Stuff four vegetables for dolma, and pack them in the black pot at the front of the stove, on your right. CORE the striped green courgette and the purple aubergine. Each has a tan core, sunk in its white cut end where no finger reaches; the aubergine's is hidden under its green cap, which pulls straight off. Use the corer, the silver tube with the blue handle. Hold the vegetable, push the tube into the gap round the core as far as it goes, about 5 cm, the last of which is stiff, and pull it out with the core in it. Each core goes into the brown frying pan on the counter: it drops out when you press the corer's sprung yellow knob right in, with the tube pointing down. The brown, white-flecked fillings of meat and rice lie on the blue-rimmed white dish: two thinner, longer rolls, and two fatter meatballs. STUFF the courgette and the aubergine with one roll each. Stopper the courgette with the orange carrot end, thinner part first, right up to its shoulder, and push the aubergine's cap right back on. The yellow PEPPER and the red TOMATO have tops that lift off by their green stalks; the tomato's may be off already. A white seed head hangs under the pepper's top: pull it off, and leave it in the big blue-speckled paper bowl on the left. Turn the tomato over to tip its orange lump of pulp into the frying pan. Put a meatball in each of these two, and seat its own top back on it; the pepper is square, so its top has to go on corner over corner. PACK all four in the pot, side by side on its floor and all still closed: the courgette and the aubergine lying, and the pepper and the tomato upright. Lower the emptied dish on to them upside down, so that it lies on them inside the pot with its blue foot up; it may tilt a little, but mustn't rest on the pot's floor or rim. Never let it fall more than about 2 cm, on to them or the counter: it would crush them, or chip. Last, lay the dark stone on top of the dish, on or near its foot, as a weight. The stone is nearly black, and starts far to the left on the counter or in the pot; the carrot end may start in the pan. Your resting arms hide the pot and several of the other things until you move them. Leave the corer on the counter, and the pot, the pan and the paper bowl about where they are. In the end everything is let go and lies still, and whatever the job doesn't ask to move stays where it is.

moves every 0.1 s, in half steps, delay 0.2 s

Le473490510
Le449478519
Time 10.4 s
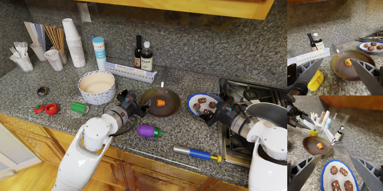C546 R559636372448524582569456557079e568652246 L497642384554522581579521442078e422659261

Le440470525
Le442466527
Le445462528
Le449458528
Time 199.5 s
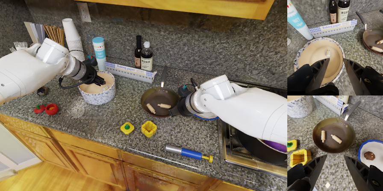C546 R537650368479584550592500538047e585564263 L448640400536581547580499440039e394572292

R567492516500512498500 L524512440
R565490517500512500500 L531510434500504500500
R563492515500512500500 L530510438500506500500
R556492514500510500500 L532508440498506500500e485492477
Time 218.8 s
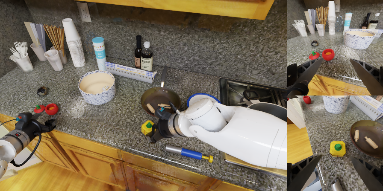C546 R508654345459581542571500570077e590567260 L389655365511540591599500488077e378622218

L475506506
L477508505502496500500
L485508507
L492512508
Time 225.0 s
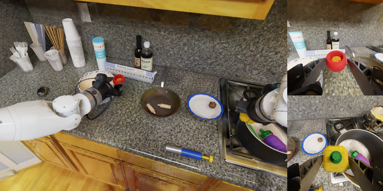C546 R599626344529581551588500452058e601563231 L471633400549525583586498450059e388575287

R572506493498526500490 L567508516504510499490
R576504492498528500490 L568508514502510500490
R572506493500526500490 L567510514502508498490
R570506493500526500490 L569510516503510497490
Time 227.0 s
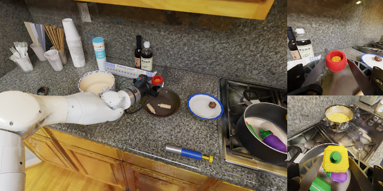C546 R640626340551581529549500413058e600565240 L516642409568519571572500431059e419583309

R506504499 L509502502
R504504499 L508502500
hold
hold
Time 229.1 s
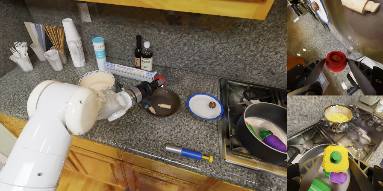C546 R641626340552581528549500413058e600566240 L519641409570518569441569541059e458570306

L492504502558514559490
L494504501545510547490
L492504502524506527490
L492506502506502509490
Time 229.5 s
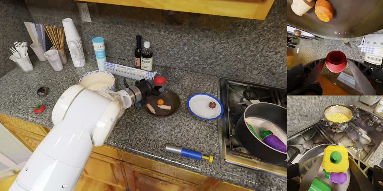C546 R641626340552581528549500413058e600566240 L519641409570518569429511570059e469573303

L493502504
hold
hold
L496500501
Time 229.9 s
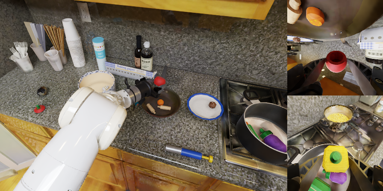C546 R641626340552581528549500413058e600566240 L519642409570519569430501571059e471574302

L496500501
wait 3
R502512500498502502490 L498500500482494481490
R502526502 L498500500463488463490
R500548502 L504496499444484442490
R500562502496500501490 L508496498432484431490
R498570498 L508494498431482427490
R500568498e510532506 L510490498433482427490
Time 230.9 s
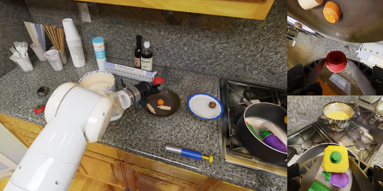C546 R642634341551582527548500412058e600568241 L517643409569520569432552552059e462571305

R497568497e513536501 L509492496431482427490
R495570497 L508494498429480427490
R495560497 L510492498429482427490
R497550497 L511492495430482425490
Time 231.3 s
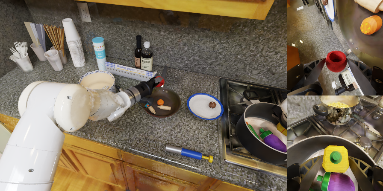C546 R642647341551582527548499412058e601573243 L517643410569519570469595504059e448571308

R499538496 L507496496431482427490
R499528496 L512498491429484427490
R500512498498500502514 L511494495431482427490
R500504498498500500511 L511494495431482427490
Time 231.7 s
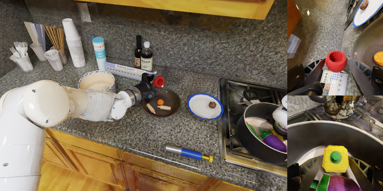C546 R642654341551582527548499412058e602575244 L517643410568519570524585453059e435574310

R500502498500500500508 L511496494431482427490
L509492494430482425490
R498484498 L513492493443486437490
R498466498 L510492498457488452490
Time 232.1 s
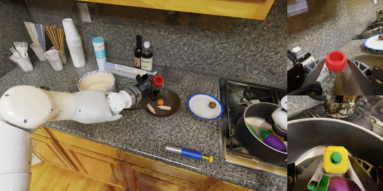C546 R642655340551582526548499412068e602575244 L517643410568520570565527429059e425581310

R498440502 L506496482476496476490
R499426504e502492489 L498498470492502493490
R499440506e502498491 L498500474
R497444505502498502500 L495502468498504502490
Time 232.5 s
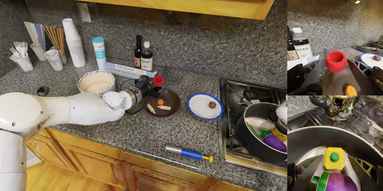C546 R642648340551582525548497413068e602574243 L517643408569520570571500430059e419585309

R494438501 L493504457498506502490
R494428510504498501500 L491506457
R473442524502482502480 L489508449497504503490
R456454532500470502480 L488508437495506505490
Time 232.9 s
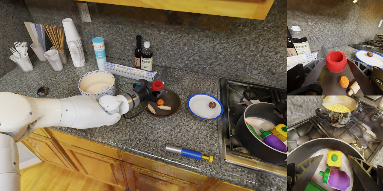C546 R641634341550582527550498413068e601572242 L515645399570522568569499428059e413582306

R443464541502466502490 L487508431497506505490
R440470544502464502500 L489510429497506505490
R438482544500462502500 L487510431495508503490
R440486544500462500500 L485510432495508503490
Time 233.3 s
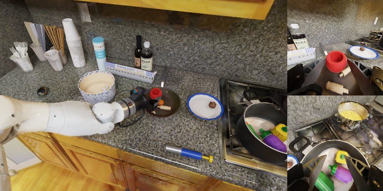C546 R632628347543583536567498425049e601570241 L512647388572526565567500426059e407579303

R438492542500462500500 L485510432495506505490
R438498542498462502500 L487510431495506505490
R437500540498462502500 L487508431497506503490
R441498541500462502500 L485512432495506503490
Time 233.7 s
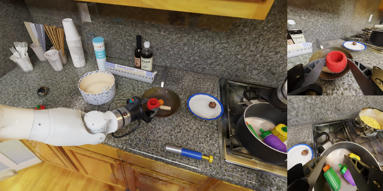C546 R620626356530583546585498447049e600569243 L509650374574531560563500423059e400577298

R441500541498462502500 L487512431495506505490
R441502541498464500500 L487508433497506505490
R441514541498464500500 L488520437497506503490e470512476
R443526537498464502500 L488534445497504503490e478518484
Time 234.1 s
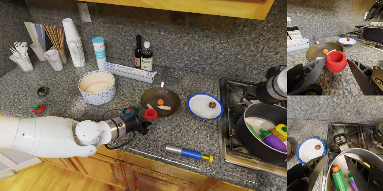C546 R608626365515584552596499474049e599570247 L506652361575535556560500420059e394576294

R457540530498470500500 L493548469
R464544524498476500500 L499550488
R478536513496486501500e483488518 L500534498
R484532510498490500500e483482516 L498520500
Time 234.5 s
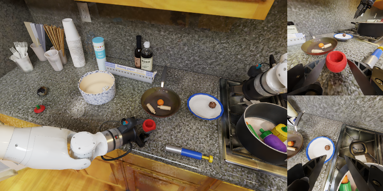C546 R595632373500584554600500500049e595570253 L504661352576537554558499419059e391579292

R488522511500490498500 L500510502
R486520509500490498500 L500510502
R490518508500494500500 L500506502
R493520504498496500500 L500502502500500500520
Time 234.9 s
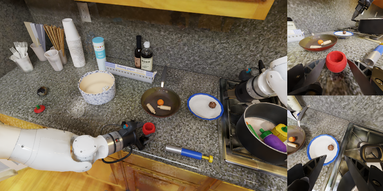C546 R592637375497585553600500507049e593569256 L504664352575538554558499419059e393581294

R495518503498496500500e486486511 L500500502500500498520
R493516504500494500500e484482512 L502498502500500498516
R497508505
R495504505500496500500
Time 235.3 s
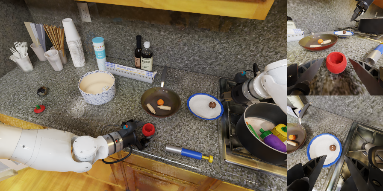C546 R590642376494585552599500512049e591569258 L504665352575538554558499419077e393581294

R491508506
R497510503498498500500
R498506500
Re494492501
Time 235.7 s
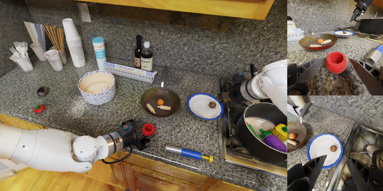C546 R589643377493585552599500514049e590568260 L504665352575538554558498419077e393581294

Re496492501
hold
R500494502
R500496502
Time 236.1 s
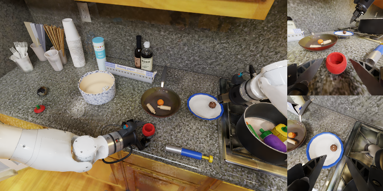C546 R589644377493585552599500515049e589567260 L504664352576538554558498419077e393581294

hold
hold
R493512506502496500500
R488526511500492500500
R489538506498494500500 L491486496
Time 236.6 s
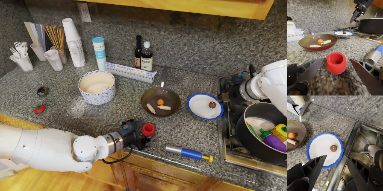C546 R588643378492584553599500516049e589568261 L504664352576538554558498419077e393581293

R495536505 L483472489
R498526502 L469456482
R497518503 L462448477
R499510504 L470456486
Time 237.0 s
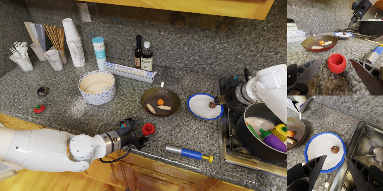C546 R587650379490585552598500519049e588570263 L500659350576538553558498419077e388580288

R500506502 L460470494498498502460
Re491492504 L443478500495496505460
Re491490504 L433484511495494505471
L434488514495494505490
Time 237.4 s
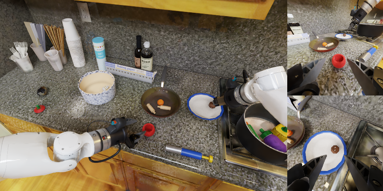C546 R587651380490585552598500518049e588571264 L493653348574540554559498419053e379583276

R498494502 L432494517495492505500
R498496500 L433490521497492503500
L433486523496492501500
L429488524497492503500
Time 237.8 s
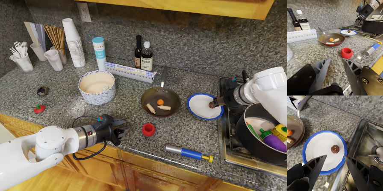C546 R587652380490585552598500518049e587569264 L478653350570546554562498421034e370601257

L429494520495492505500
L426496518493492506500
L429496520495492505500
L427498520495492507500
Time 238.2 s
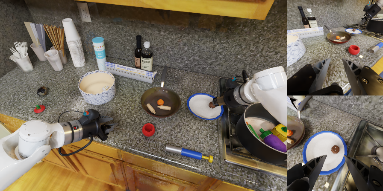C546 R587651380490585552598500518049e587569264 L465651354567550555565496424034e371612247

Re493492504 L426498518493492508500
Re491492504 L426496518495492505500
L426498518495492505500
R496498501 L426500516493492506500
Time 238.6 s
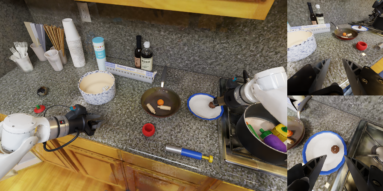C546 R587651380490585552598500518049e587569264 L450651357562556556569496428034e371613244

L428498518493492506500
L426498518493492508500
L426498518493494508500
L428498518495494505500
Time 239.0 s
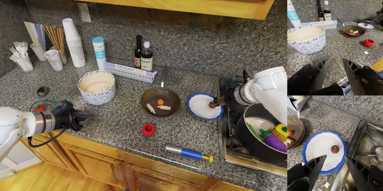C546 R587651380491585552598500518049e586568264 L436651360557561556573495431034e370612243

L426500516495492505500
L425500514493492508500
L428498516493492508500e494472510
L428498518493492506500e494472511
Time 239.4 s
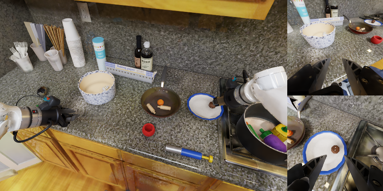C546 R587651380490585552598500518048e586568264 L419650363551566555576496435034e370608245

L426500516493492506500
L426500516495492505500
L428500516493492506500
L428500516493494508500
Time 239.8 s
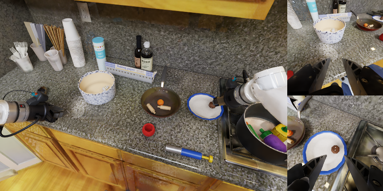C546 R587651380490585552598500518049e586568265 L407650366546570555579496438034e369604247

Re493494504 L428498516495494507500
Re491492506 L426498516495492505500
L426498516493492506500
L428498516493492506500
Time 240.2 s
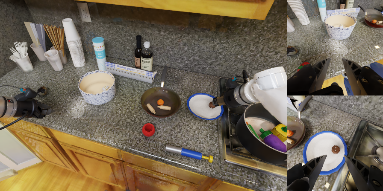C546 R587651380490585552598500518049e586567265 L392650369541574553581497442034e369601251

L430500515493492506500
L427500514493492506500
L433500513495494505500
L435504510495494505500
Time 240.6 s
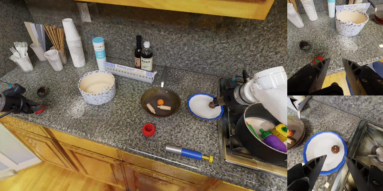C546 R587651380490585552598500518049e585567265 L378649373535578551584498445034e370596257

L441506509493494506500
L448504507495494505500
L468504503497496503500
L472508502497496503500
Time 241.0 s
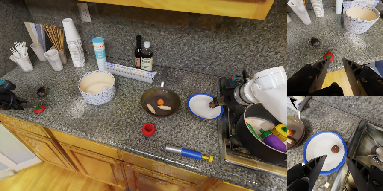C546 R587651380490585552598500518049e585567265 L367648375531581550586499448034e372592264

L472508504
L474508504497498503500
L482514502
L490516502
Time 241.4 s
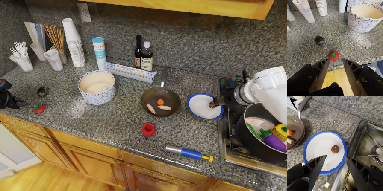C546 R587651380490585552598500518049e585567265 L361648376529582550586500450034e373589267

L490520502
L492518502
L496516501
L496518501
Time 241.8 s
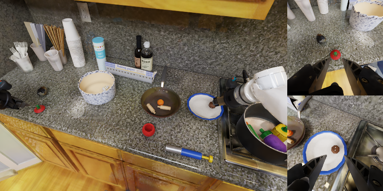C546 R587651380490585552598500518048e585567265 L360651377529582549587500450034e374589270

L496512501
L496508499
L498504498
hold
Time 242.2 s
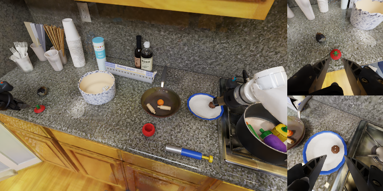C546 R587651380490585552598500518048e585567265 L360653378529582549587500450034e375589271

hold
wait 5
R500510508 L502510508498498500500
R497522515 L505518515
R494542522 L509534523
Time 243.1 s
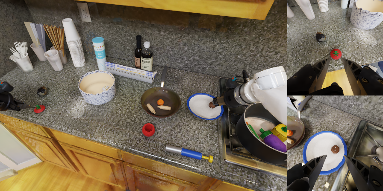C546 R587651380490585552598500518048e585567266 L360654378528583549587500450034e375589271

R491552526 L507546525
R493548524 L506546519
R494542520 L503538514
R495530515 L502528510
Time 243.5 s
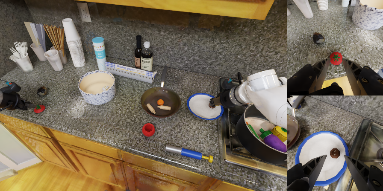C546 R586659385491585552598500518048e582573271 L362661383528583549587499451034e378589277

R494524511 L502520508
R497514507500498500460 L501510506500500502466
R498506502500498500460 L501502504500500502466
R502502500500500500467 L502498502500500500481
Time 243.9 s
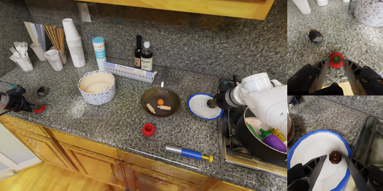C546 R585663388490585552598500519041e580576274 L363665385527583548587500451026e380590280

R504502499500500500468 L500498502500500498491
R504502499500500500468 L502498502502500500491
R504502499500500500468 L500500500502500500491
R504484499 L504480499
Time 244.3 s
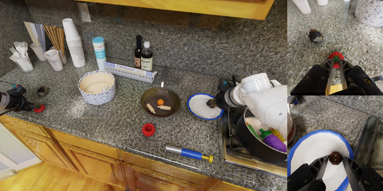C546 R585663388489585552598500520032e580576274 L363665385527583548587500451009e380590280

R504466499 L504462501
R484454491 L526450498500504500491
R463454481500498498490 L547448490500506500491
R441466474500494500490 L569462487502510498491
